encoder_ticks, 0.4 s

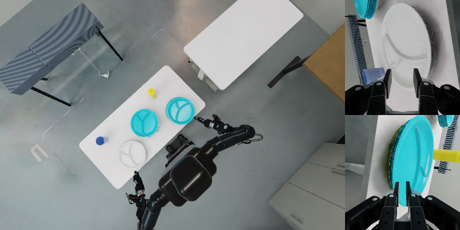R joints -42 -56 55 100 -44 -7 32, 187 -347 100, 78 27 -57, 54 19 82, 14. L joints 50 54 -65 -102 45 3 -28, 188 366 133, 78 -24 -57, -55 17 -82, 35. Camera 261 -131 1461, 7 -6 -100, -68 -74 0
1565,1414,2673,3184,1549,1971,2409,14,2613,2659,1303,890,2557,2079,1726,35

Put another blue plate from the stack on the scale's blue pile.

1579,1444,2673,3153,1531,1984,2401,13,2613,2659,1303,890,2557,2079,1726,36
